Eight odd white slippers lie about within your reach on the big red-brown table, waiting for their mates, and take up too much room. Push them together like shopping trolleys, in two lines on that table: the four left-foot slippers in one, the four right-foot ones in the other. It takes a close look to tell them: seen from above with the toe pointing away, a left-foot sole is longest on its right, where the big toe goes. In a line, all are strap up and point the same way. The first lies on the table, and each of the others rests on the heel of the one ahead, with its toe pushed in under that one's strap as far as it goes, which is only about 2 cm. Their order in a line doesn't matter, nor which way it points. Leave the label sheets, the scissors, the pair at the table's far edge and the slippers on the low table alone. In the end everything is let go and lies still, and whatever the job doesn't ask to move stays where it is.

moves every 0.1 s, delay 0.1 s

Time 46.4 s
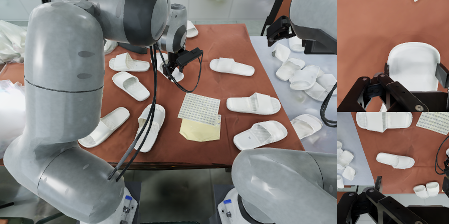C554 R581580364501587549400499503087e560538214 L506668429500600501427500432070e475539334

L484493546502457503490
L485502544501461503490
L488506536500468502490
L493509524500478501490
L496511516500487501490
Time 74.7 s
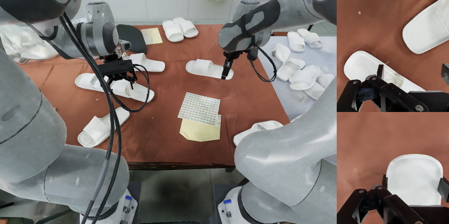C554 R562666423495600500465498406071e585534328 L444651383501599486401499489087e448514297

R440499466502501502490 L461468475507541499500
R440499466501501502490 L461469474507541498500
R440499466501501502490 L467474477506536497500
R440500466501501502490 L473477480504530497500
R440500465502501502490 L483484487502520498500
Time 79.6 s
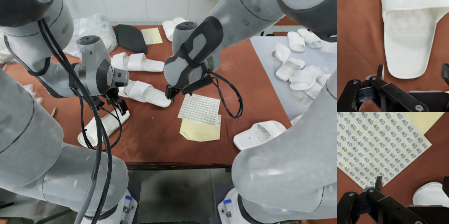C554 R518664381500600496405499467087e558518309 L442666371500600501424499565087e447513297

R550499467489538498500
R551499464489538500500
R550499462489539502500
R550499460490539504500
R551499458490538505500
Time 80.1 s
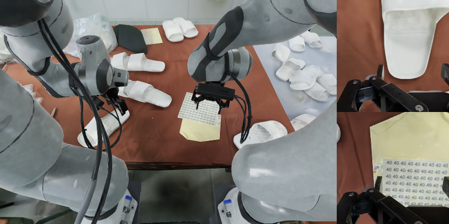C554 R546664362490597478409500541087e562514297 L442666371500600501424499565087e447513297

R552499456491538507500
R552499455492539508500
R545499460495533508500
R538500465496527507500
R523502478498518505500
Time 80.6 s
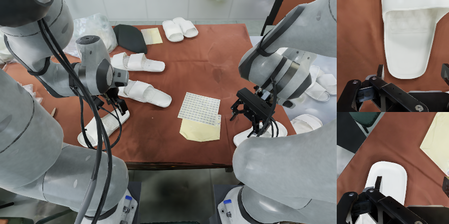C554 R572664341464591481453500588087e565511287 L442666371500600501424499565087e447513297

R515503486499511504500
R504501496500504502500
R500501499
hold
hold
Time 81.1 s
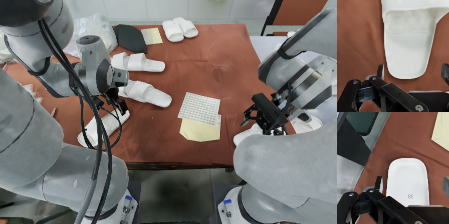C554 R576665337459590483462500592087e567511285 L442666371500600500424499565087e447513298

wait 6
L500509500
L500518500
L500524500
L501523501
L501517501
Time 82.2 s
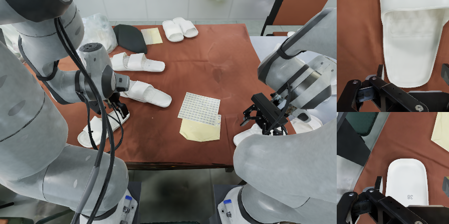C554 R576665337459590483462500592087e567511286 L442674370500600500424500565087e449515306

L500514501
L500508501
L500504501
L500500501500500500460
L499499501500500501460
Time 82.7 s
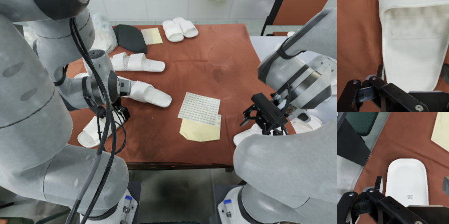C554 R576665337459590483462500592087e567511286 L442678371500600500424500565084e451518312

L500498500500500501460
L500498499500500500460
L500486499500500500460
L500473499500500500460
L505459503500501500460
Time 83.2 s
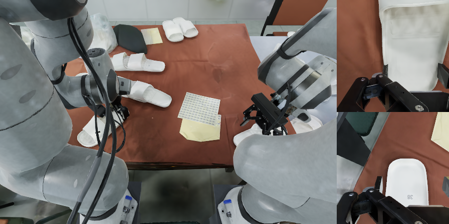C554 R576665337459590483462500592087e567511286 L442673371499600501424499565073e450516306

L508456506499503500490
L520454518499507501490
L528451527498509502490
L541455538498512502490
L544461543498515502490
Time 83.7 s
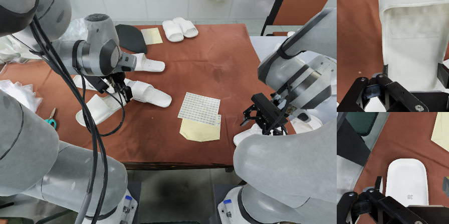C554 R576665337459590483462500592087e567511286 L454649383498600500435499576073e448512293

L546478546498516502490
L545489545498515502490
L545498546498515502490
L545498546499516502490
L545498547499516502490
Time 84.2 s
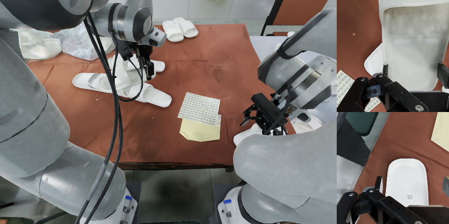C554 R576665337459590483462500592087e567511286 L478643407494600499461499592073e458517308

L545498547499515502490
L544501547499515502490
L544504547499515503490
L544515547499515503490
L545523548500516503490
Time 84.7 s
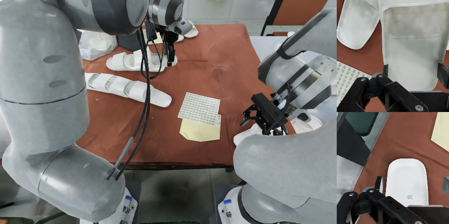C554 R576665337459590483462499592087e567511286 L502646431491600500490499599073e470533328

L538533543500514503490
L531535536500511503490
L520531524500507502490
L513527517501504501490
L504520507
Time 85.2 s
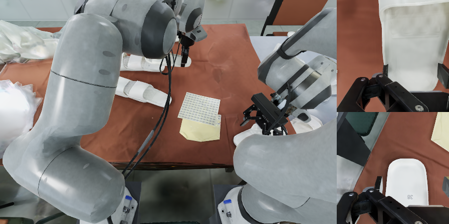C554 R576665337459590483462499592087e567511286 L517665447489599501508500600073e479553343

L501515504
L499506501
L499500502
L499496501
L498497501
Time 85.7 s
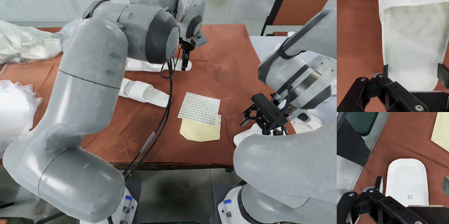C554 R576665337459590483462499592087e567511286 L518669447489599502508499600073e480558345

L498497500
L498498500
hold
hold
hold
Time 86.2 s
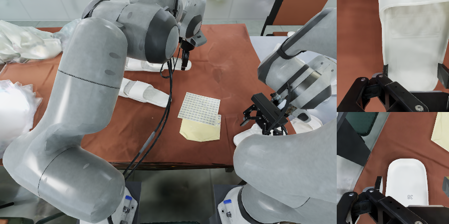C554 R576665337459590483462499592087e568512288 L517669447488599502508499600073e480558345

R500509500 L497505501500501501490
R500518500 L494510502499502502490
R500525500 L491514502
R500523501 L491513504
R500517501 L487508504
R500513501 L485505503
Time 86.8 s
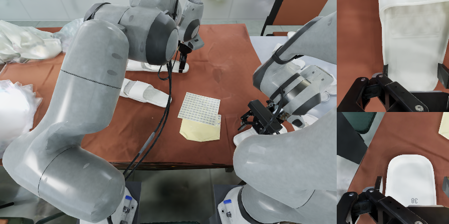C554 R576675337459590483462500592087e573514296 L513674448486599501510500600073e479559347

R500508501 L486502503
R500505501 L488500502
R499501501500500500460 L489500502
R499499501500500500460 L488501502
R499498500500500500460 L490502502
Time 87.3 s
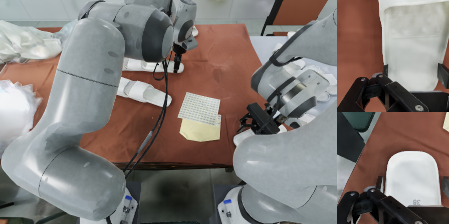C554 R576678337459590483462500592075e575515300 L506674449486599501510500600073e477558347

R499497500500500500460 L493503501501501501490
R499497500500500500460 L496505501501501502490
R500498500500500500460 L496505501501500503490
R500499499500500500460 L496504502
L497503502
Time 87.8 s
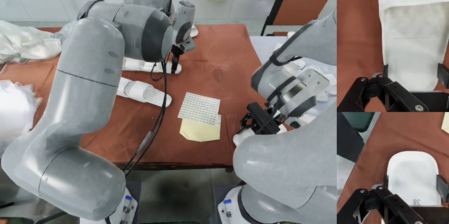C554 R576677337459590484461499592069e575515300 L504676449483599502510499599073e477558347

L497502502500500501514
L497501501500500501514
L498501501500500500514
L500501501500500500508
hold
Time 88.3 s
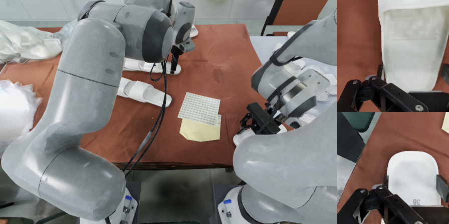C554 R576677337459590484461499592069e574515300 L503676449483598502510499599087e477559347

hold
hold
hold
hold
hold
hold
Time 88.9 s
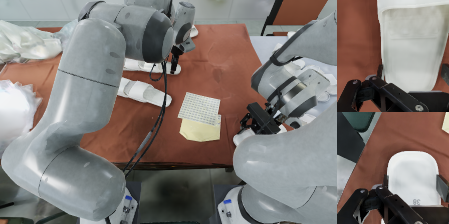C554 R576677337459590484461499592069e573514298 L503676450483598502510499599087e476558347

R500488500 L500487500
R500477500 L500475500
R498471506500496499490 L493461497
R495474511500491499490 L487458494
R490486528500481499490 L471459489500499498500
R487492541500473499490 L459461486499499497500
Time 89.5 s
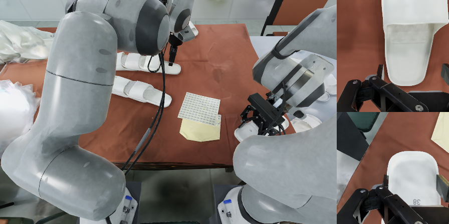C554 R574665342463590478447499585069e569513293 L498658449483599502509499600087e472548342

R482499557500463498490 L444474481499499495500
R480502564501457498490 L439487480500498495500
R479501568502456499490 L438497478500498495500
R481501566502457499490 L439496478500499496500
R482501566502457499490 L440487478500499496500
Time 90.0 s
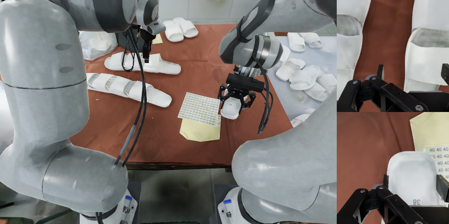C554 R563665374490593463403499523069e569520312 L466650438490600500506500600087e458532332

R480501566502456499490 L438481478501499496500
R479501567501456500490 L438475479500499495500
R480501567502456501490 L438474479500498495500
R480502567502456501490 L448477482500498496500
R479502567502456501490 L456480483
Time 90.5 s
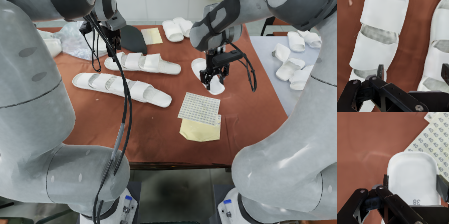C554 R552665406517594471414500450069e566532330 L436639429497600501502499600087e448523321

R479503567501456502490 L474486489500500498500
R479503568500456502490 L484489493
R482507558500462502490 L495495497
R483509549500468502490 L499499498
R489512532500479502490
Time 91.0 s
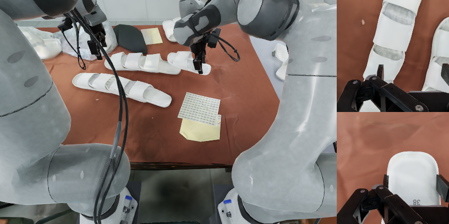C554 R540667440529596493480499402069e561548343 L425633425500600501502499600087e444520316

R493514521500488501490
R496510508500494500490
R496504503
hold
hold
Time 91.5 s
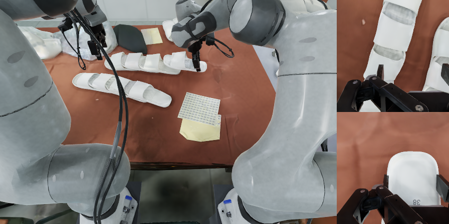C554 R539669446529596497490500400069e560553347 L425633425500600501502499600087e444520316

R499503499
R499502500
hold
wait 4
R498506500500501501490
R496511501500502502490
